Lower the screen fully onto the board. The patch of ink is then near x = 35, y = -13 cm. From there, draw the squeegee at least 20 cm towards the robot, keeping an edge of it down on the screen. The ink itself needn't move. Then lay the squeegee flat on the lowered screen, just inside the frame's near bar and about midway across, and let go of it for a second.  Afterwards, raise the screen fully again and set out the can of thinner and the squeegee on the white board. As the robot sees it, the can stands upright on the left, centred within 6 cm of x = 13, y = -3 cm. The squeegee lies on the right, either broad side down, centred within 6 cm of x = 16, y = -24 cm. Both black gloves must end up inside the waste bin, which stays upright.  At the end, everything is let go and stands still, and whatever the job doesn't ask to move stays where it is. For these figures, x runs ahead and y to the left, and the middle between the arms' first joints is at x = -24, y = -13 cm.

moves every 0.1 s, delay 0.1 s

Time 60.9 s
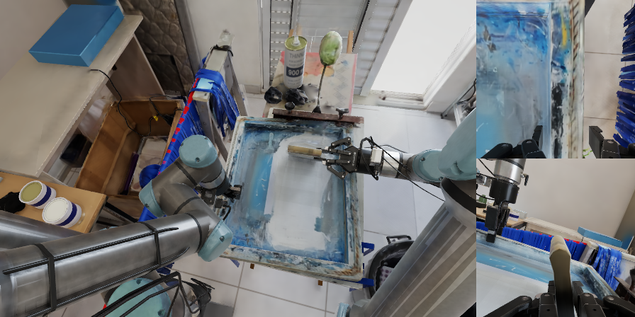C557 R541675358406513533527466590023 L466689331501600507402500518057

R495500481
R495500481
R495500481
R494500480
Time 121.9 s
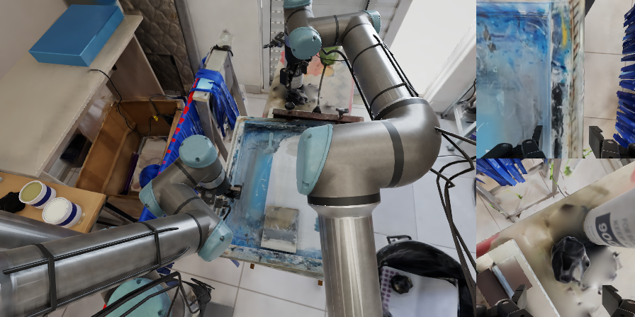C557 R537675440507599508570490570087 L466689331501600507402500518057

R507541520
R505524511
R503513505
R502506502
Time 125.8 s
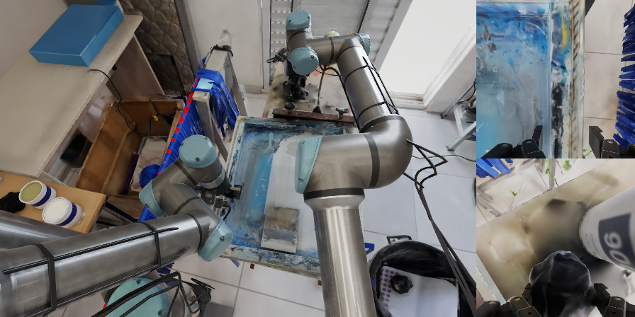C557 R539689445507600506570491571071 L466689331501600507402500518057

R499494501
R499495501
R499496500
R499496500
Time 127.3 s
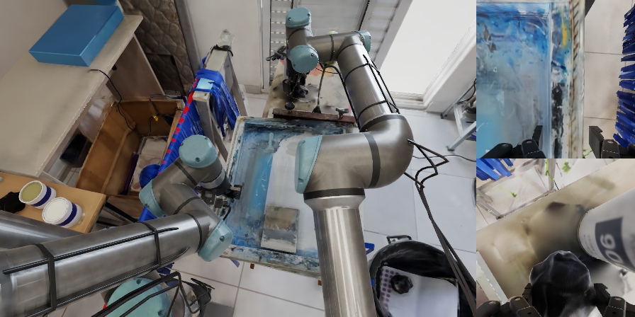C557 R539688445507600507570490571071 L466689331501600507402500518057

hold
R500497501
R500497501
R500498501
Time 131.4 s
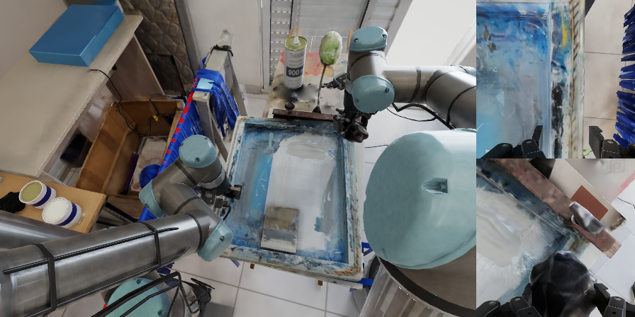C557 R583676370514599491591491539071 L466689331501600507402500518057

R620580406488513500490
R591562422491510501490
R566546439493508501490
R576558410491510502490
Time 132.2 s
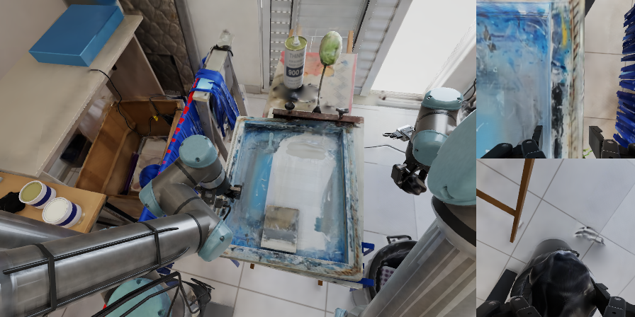C557 R620702334509596475597497525071 L466689331501600507402500518057

R535539412492509503490
R531541398491510505490
R522537400492510505490
R515531413493508505490
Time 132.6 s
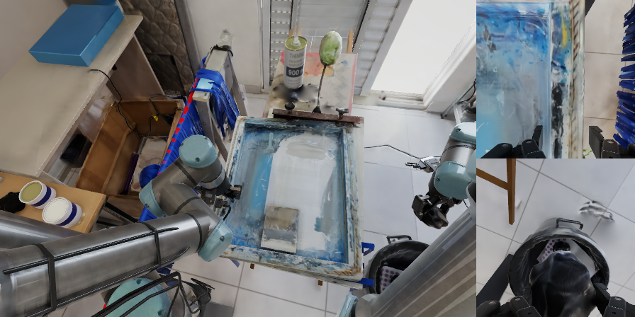C557 R630713307503594467599502517071 L466689331501600507402500518057

R509522436495506504490
R504514460497504502490
R502508479
R501504490
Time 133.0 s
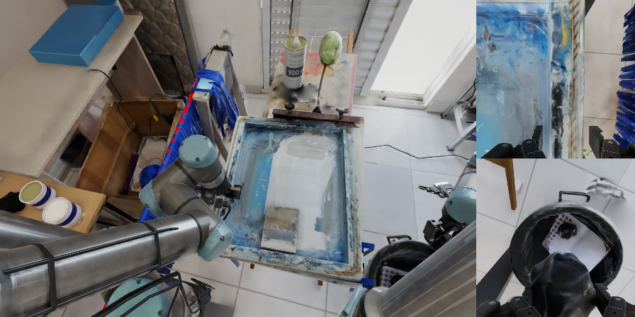C557 R632717296500593464599505513071 L466689331501600507402500518057

R500502495
R500501498
hold
hold
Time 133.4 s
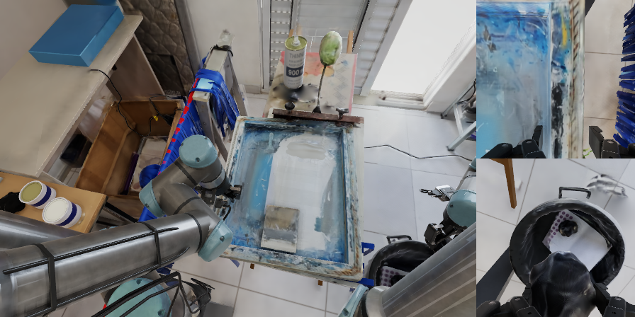C557 R632718294500593464599505512071 L466689331501600507402500518057

R502504500
R507513501501502500490
R514527501503505500490
R522544500504508499490
R531562499506511499490
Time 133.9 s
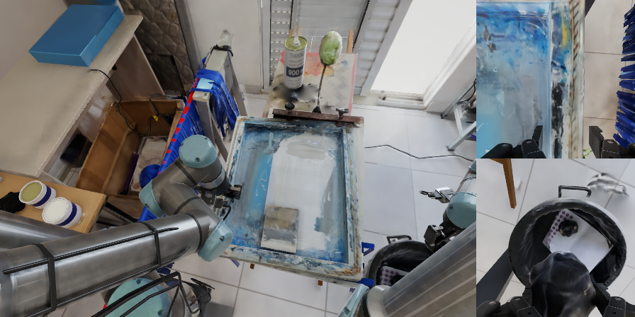C557 R633722294498593464599505510071 L466689331501600507402500518057

R538580496508515498490
R541597490509517497490
R540612483510520497490
R536623475511522496490
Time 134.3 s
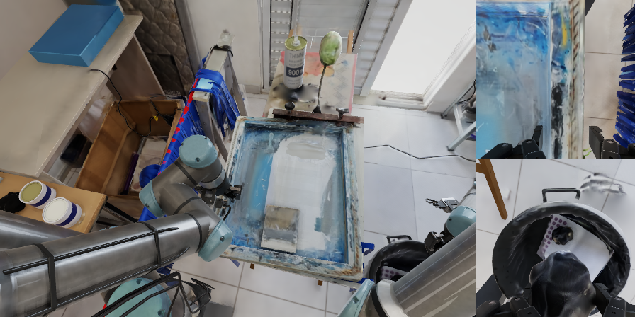C557 R642742292496595470600504498071 L466689331501600507402500518057

R526597479508517497490
R519602472509518496490
R511606466509519496490
R502615458510522495490
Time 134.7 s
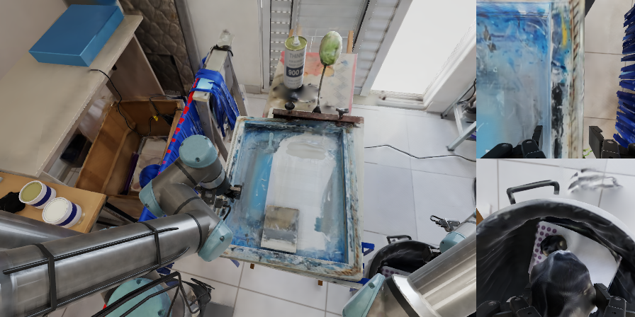C557 R648768285494597478598502482071 L466689331501600507402500518057

R491621452511523495490
R490593462509518496490
R480589461509518495490
R471584462508518495490
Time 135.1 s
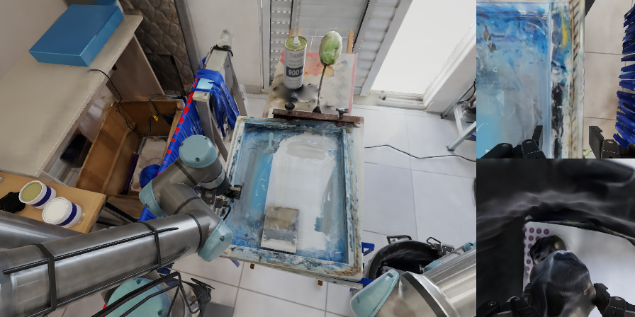C557 R645797273494599488593501464071 L466689331501600507402500518057

R462583461508519495490
R455578463508519495490
R452569467508517495490
R453556473507515495490
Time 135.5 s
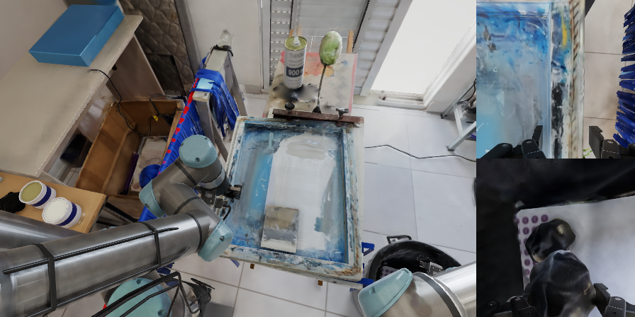C557 R636814265496600494587501451071 L466689331501600507402500518057

R459543479506512496490
R470530486504509496490
R481519492503506497490
R491511496502503498490
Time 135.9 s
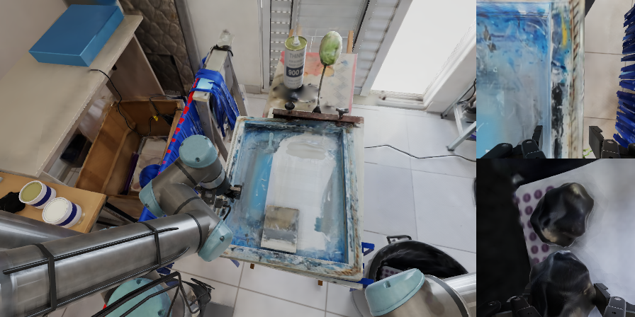C557 R626823260499600499582500443071 L466689331501600507402500518057

R497506499
R501503500
R502502501
R503501501
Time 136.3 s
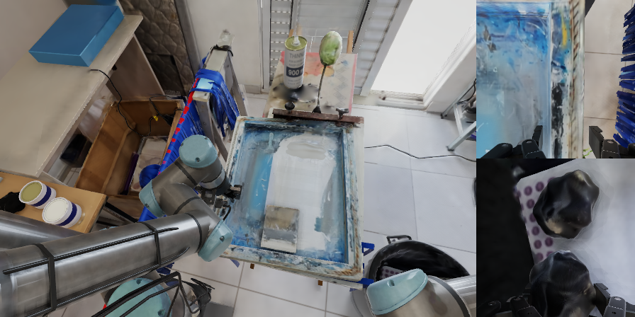C557 R625825259500600500582500442071 L466689331501600507402500518057

R503501501
R503501501
R502500501
hold
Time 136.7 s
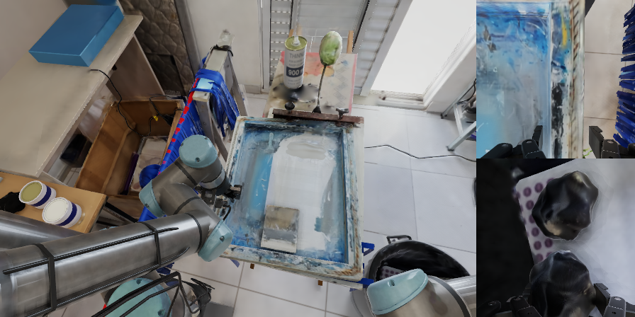C557 R626825259500600500582500442071 L466689331501600507402500518057

hold
hold
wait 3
R500500499500500500517
R500500499500500500517
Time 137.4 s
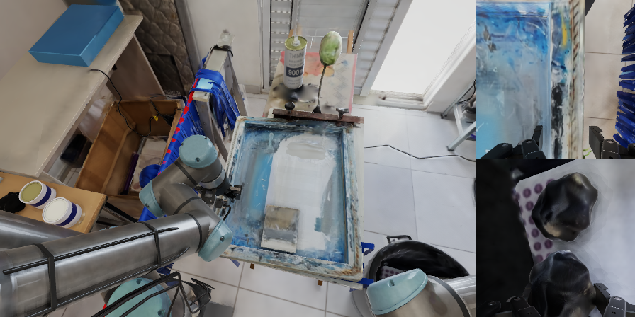C557 R626825260500600500582500442071 L466689331501600507402500518057

R499500499500500500517
R499500499500500500517
R499500500500500500516
hold
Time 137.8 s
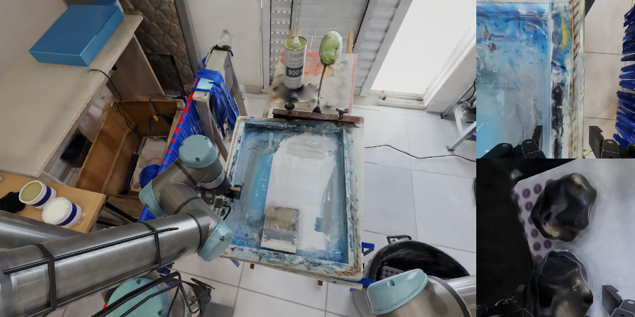C557 R626825259500600500582500442087 L466689331501600507402500518057

hold
hold
hold
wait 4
R502498500
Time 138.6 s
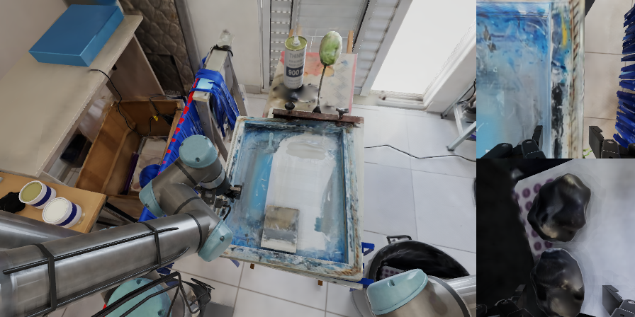C557 R626825260500600500581500442087 L466689331501600507402500518057

R507495502500502500500
R516488506500503500500
R528480510499505500500
R538470515499506500500
R547460521499508500500
R553449526499510500500
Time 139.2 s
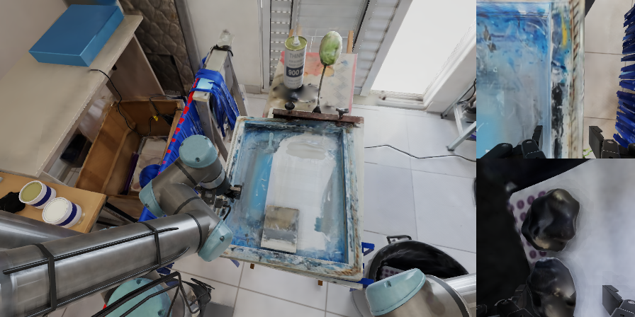C557 R632820262500600500579500439087 L466689331501600507402500518057

R558437532499511500500
R559425537499513500500
R558412542499514500500
R553401546499515500500
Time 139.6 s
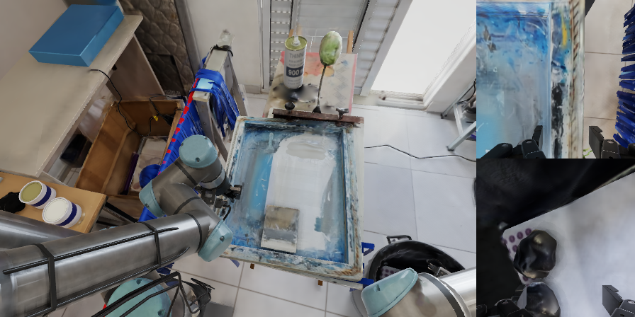C557 R647802271499600499572500430087 L466689331501600507402500518057

R546390549499516500500
R533412538499513500500
R525406539499513500500
R516398540499514500500
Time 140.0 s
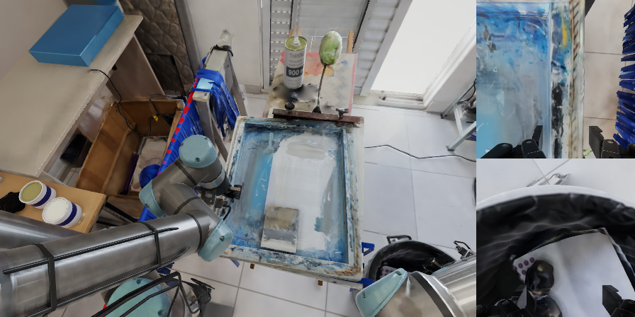C557 R656781281499600498564499423087 L466689331501600507402500518057

R508384542499516500500
R504406534499513500500
R495398533499514499500
R485394531498515499500
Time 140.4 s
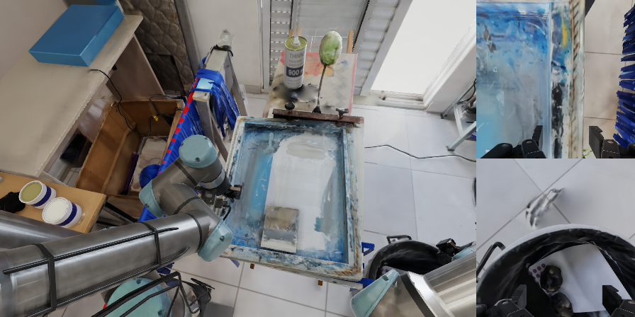C557 R658757290498600497554499416087 L466689331501600507402500518057

R474383530498516499500
R463376527498517499500
R467403520499514499500
R460405515499514499500
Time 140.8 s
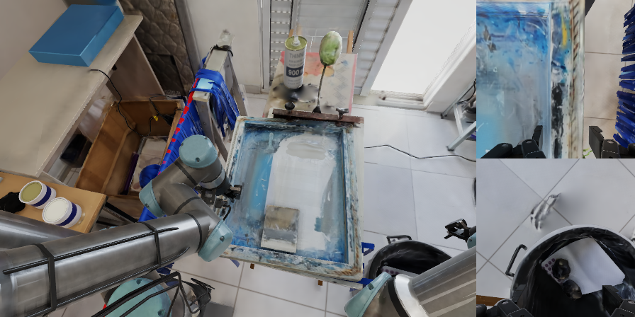C557 R652730297498600496543497410087 L466689331501600507402500518057

R453408510499514499500
R444406505499515499500
R437406500498515499500
R433412495498515499500
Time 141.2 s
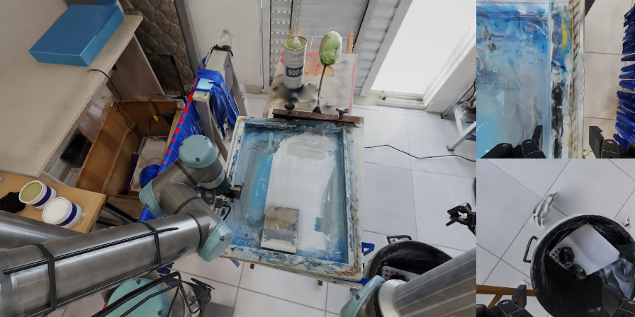C557 R640708299498600495532496405087 L466689331501600507402500518057

R433420490498514498500
R435430487499513498500
R440440485499512498500
R446451484499511499500
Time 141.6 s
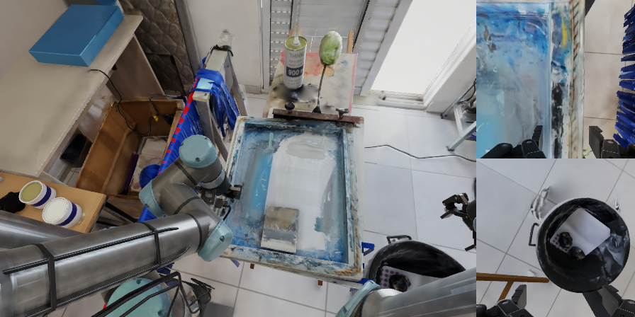C557 R623687296499600493519494402087 L466689331501600507402500518057

R454461484500509499500
R463470486500507499500
R474479489500505499500
R483487493500503499500
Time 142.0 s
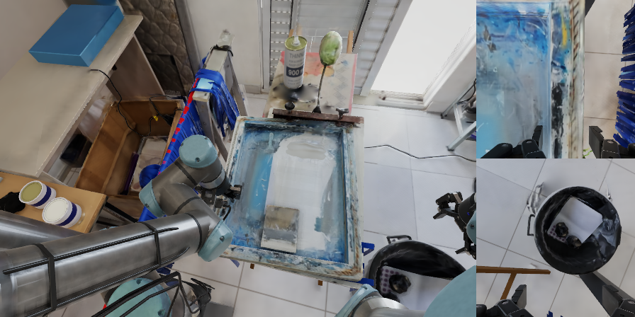C557 R613680293499600493513493401087 L466689331501600507402500518057

R491492496
R496496498
R498497499
hold
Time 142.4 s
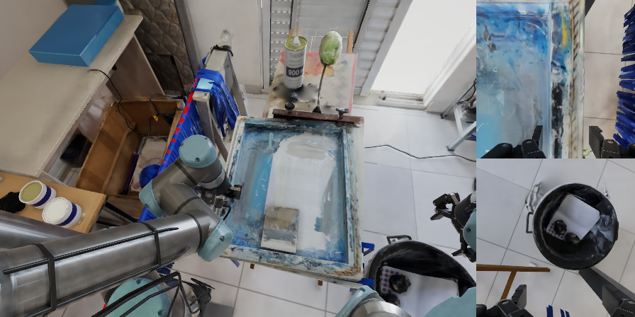C557 R611678292500600493512493401087 L466689331501600507402500518057

R498499502
R494499507500501501500
R486499515500502501500
R476499524499504502500
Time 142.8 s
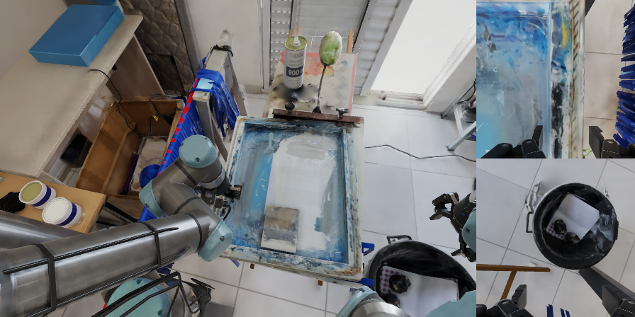C557 R610679293499600493511493401087 L466689331501600507402500518057

R465498535499505502500
R452498543499506502500
R439499549498507503500
R426499552498508503500
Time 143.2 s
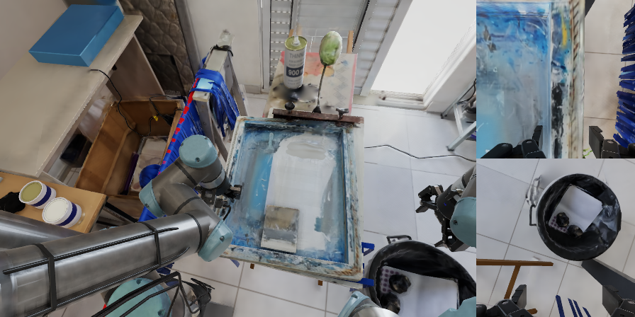C557 R598679302496600491507492401087 L466689331501600507402500518057

R414500552497509503500
R402501549496510502500
R393502544494510502500
R385503538493510501500
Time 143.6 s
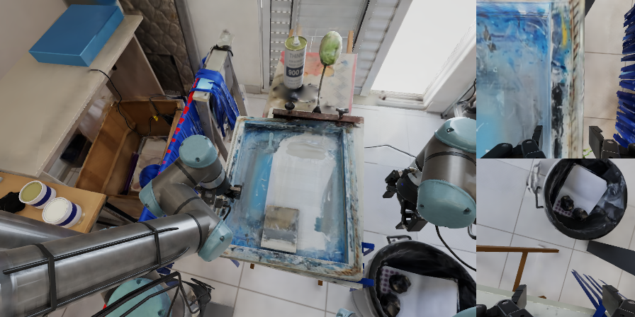C557 R576679313493599488499488401087 L466689331501600507402500518057

R379504529493510500500
R377505521492510499500
R378505511492510498500
R382505503492509498500
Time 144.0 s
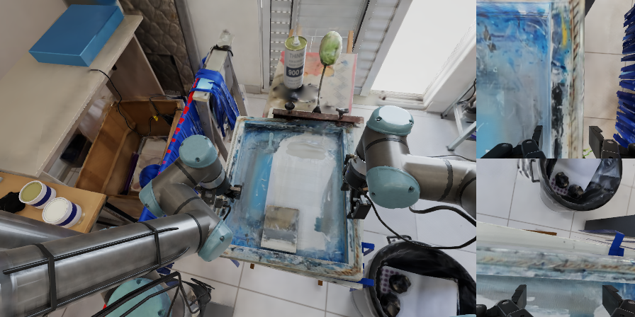C557 R550680318493598483492482402087 L466689331501600507402500518057

R389505496493509497500
R400505491494508497500
R413505488495507497500
R430504488496505497500
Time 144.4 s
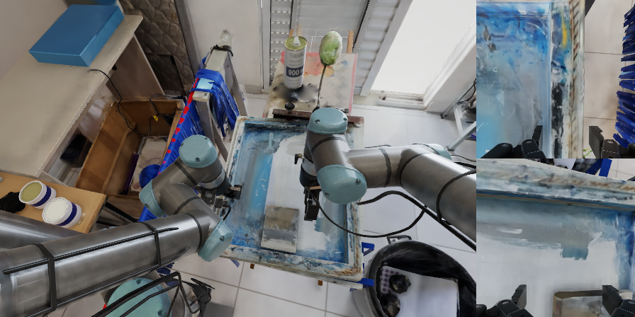C557 R524682316494597477484476404087 L466689331501600507402500518057

R449503491497504498500
R467501495498502499500
R481500499
R490499501
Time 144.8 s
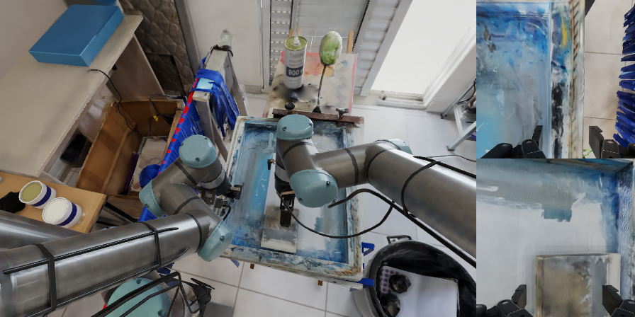C557 R513683313495597474481474405087 L466689331501600507402500518057

R495499503
R497499503
R498499503
R499499503
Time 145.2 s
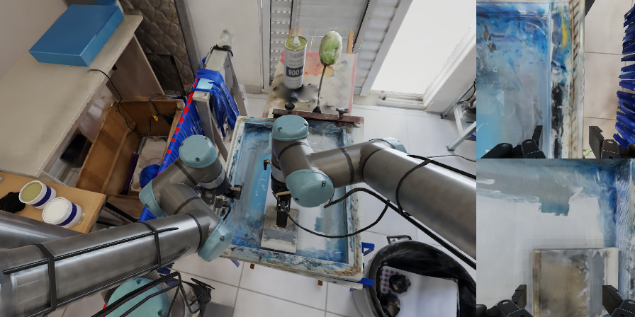C557 R512683313495596474481474405087 L466689331501600507402500518057

R500500502
hold
hold
hold
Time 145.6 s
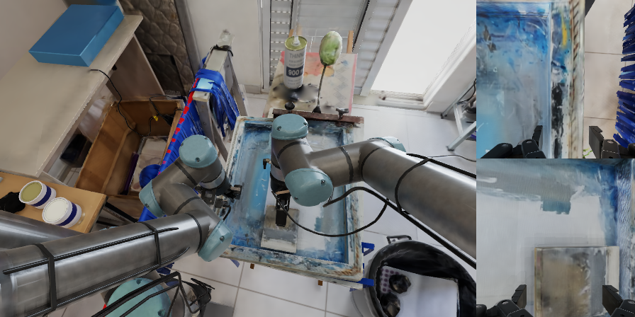C557 R511683314494597475481474405087 L466689331501600507402500518057

R501504499
R500507498
R500512497
R500515495
R500517494
R500517494
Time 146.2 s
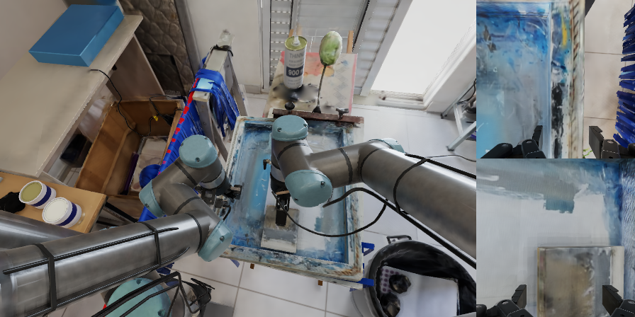C557 R511685314494597475481475405087 L466689331501600507402500518057

R499516494
R499515494
R499514493
R499512492
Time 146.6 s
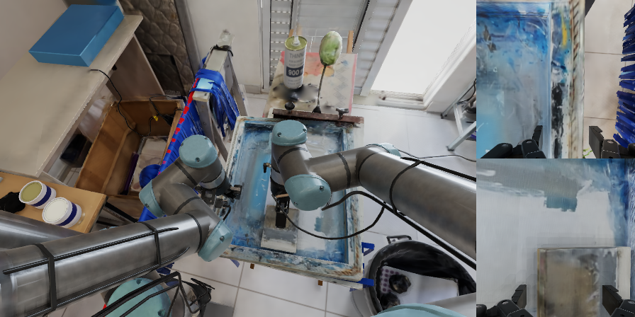C557 R511688314494597475481475405087 L466689331501600507402500518057

R499510491
R499508490
R499506490
R499504490
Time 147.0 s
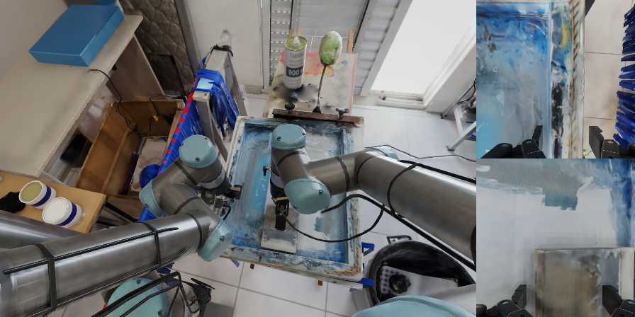C557 R511690313494597475481475405087 L466689331501600507402500518057

R499503490
R499502490
R499501491
R499501492
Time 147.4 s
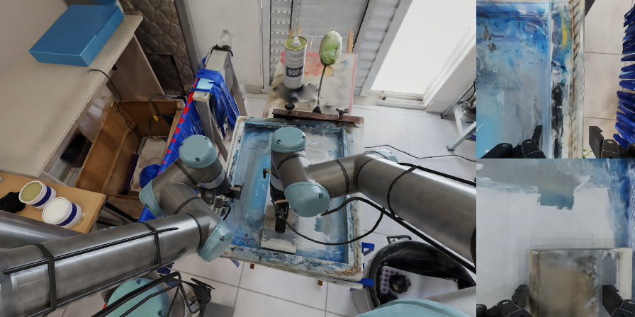C557 R511691311494597475481474405087 L466689331501600507402500518057

R499501492
R498501493
R498501493499499499500
R498501493
